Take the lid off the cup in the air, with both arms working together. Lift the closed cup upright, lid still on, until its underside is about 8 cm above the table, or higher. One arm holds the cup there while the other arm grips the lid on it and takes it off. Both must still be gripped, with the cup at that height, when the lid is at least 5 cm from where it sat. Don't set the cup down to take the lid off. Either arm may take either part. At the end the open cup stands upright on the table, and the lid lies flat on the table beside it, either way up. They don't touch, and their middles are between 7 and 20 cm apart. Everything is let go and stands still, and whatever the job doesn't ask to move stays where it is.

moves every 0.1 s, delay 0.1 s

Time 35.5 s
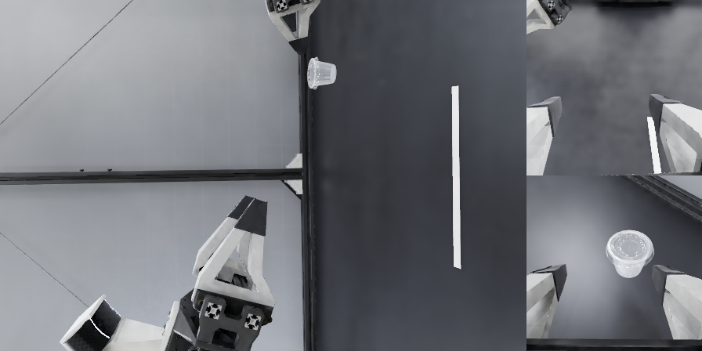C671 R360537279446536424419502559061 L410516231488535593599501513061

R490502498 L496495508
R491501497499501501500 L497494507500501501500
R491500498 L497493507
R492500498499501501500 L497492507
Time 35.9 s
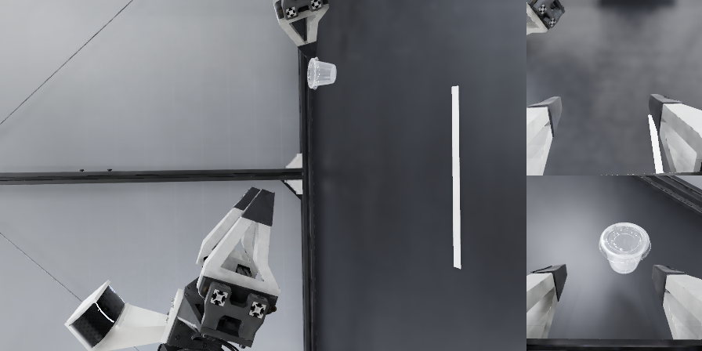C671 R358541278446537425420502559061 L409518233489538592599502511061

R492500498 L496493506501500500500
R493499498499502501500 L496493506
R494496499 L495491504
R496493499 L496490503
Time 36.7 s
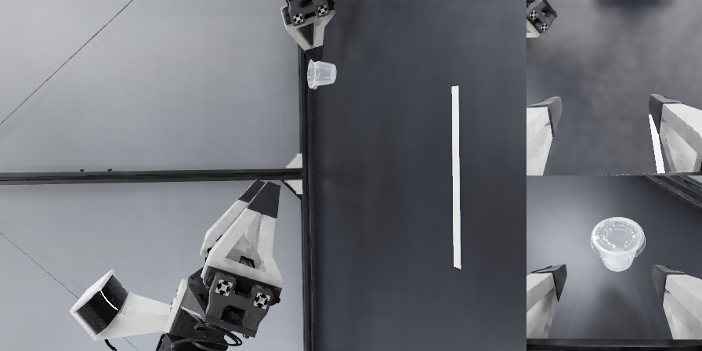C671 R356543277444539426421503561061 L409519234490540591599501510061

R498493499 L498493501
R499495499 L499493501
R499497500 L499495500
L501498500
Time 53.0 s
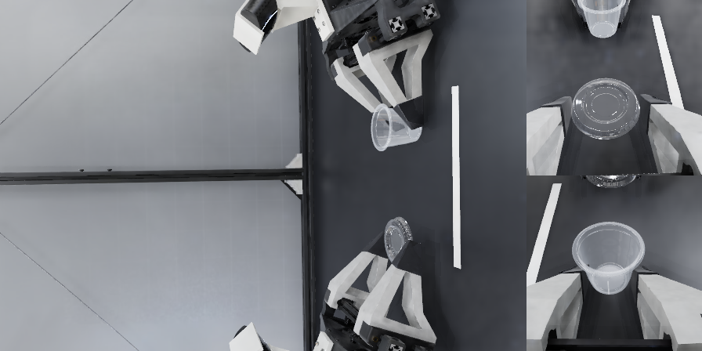C671 R408552251512538408401504489028 L412551221489538592599501511046

R501500498 L500506501
L500504500
hold
hold
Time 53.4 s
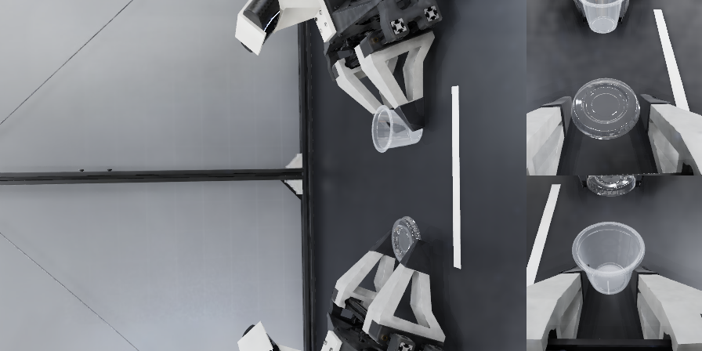C671 R408552250511537408401504489028 L412552221489538592599501511046

hold
R500500499500499501533 L500501501500501501515
R501500499500499501533 L500501501500500500515
R500500500500500500522 L500500500500500500510
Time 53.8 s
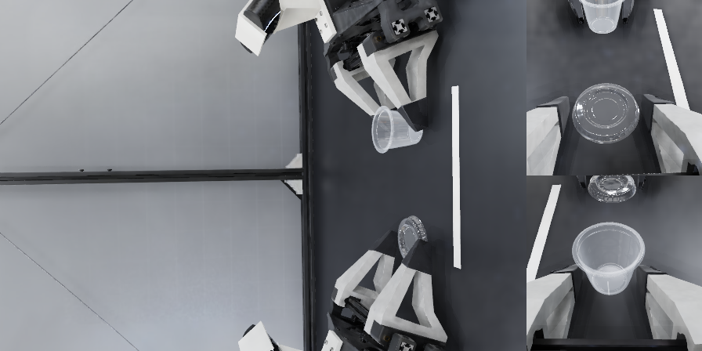C671 R408552250512537408401503488048 L412553221489538592599501511055

hold
hold
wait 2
R499485515 L501485484
R498469529 L502469470
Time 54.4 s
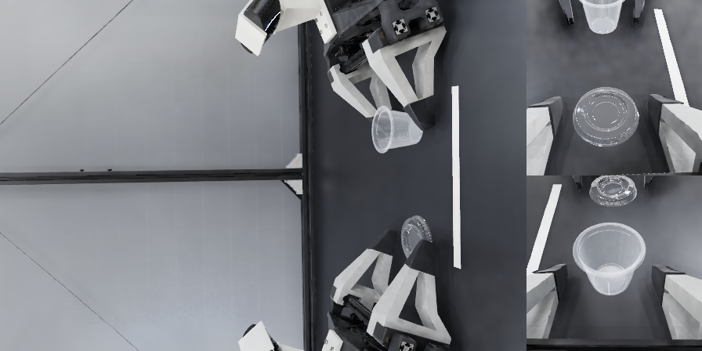C671 R409552250512537408401503488060 L412552220489538592599502511060

R497451534 L501453466
R497444531 L502448468
R499462520 L502466480
R501483511 L501487489
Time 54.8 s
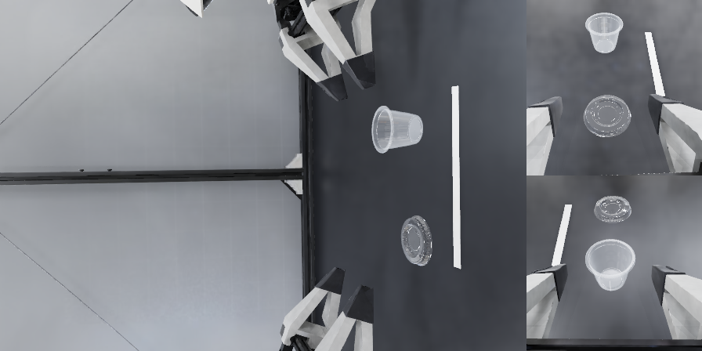C671 R407537260511537408401503489060 L412537211489537592599502511060

R501498506 L502501495
R501498503 L501502496
R500497501 L501503497
R500498502 L501502498
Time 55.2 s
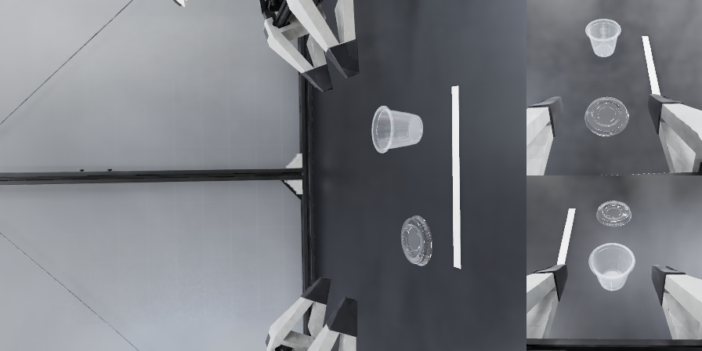C671 R407535261512537408401503488060 L413535209489537592599502510060

R500499501 L500502499
hold
hold
hold
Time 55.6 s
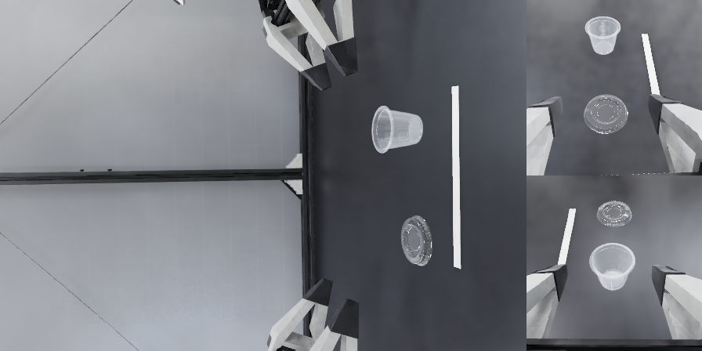C671 R407535262512537408401503488060 L413535209489538592599502511060

hold
hold
hold
hold
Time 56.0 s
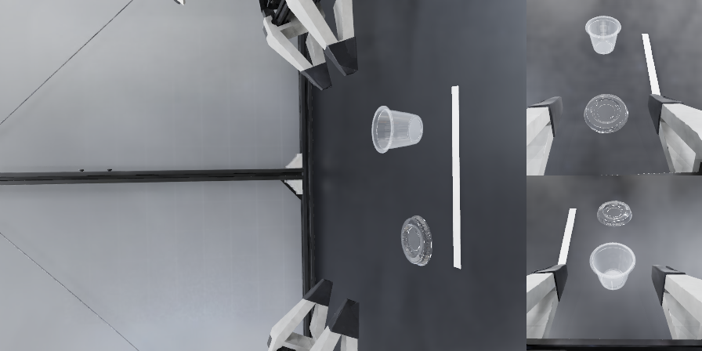C671 R407535262512537408401503488060 L413535209489538592599502511060

hold
hold
hold
hold
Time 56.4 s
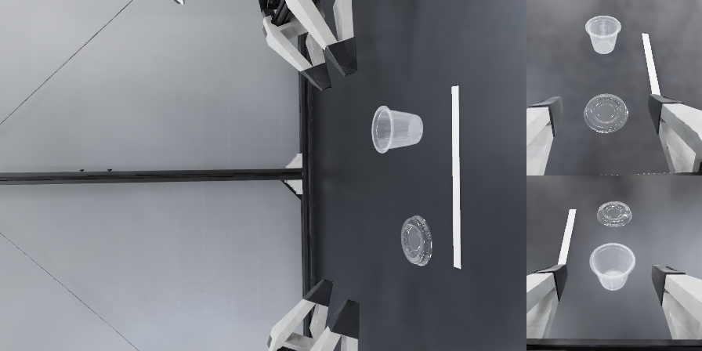C671 R407535262512537408401503488060 L413535209489538592599502511060

hold
hold
hold
hold
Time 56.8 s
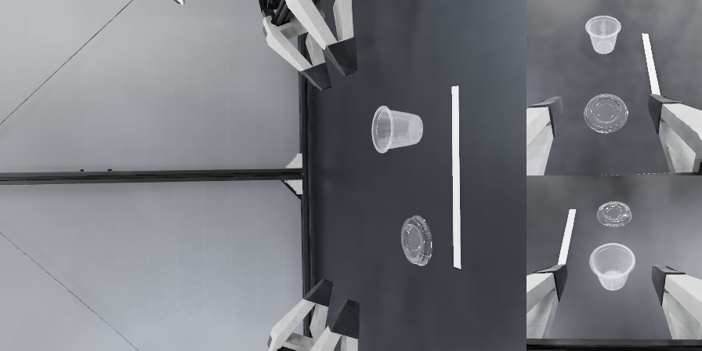C671 R407535262512537408401503488060 L413535209489538592599502511060

done
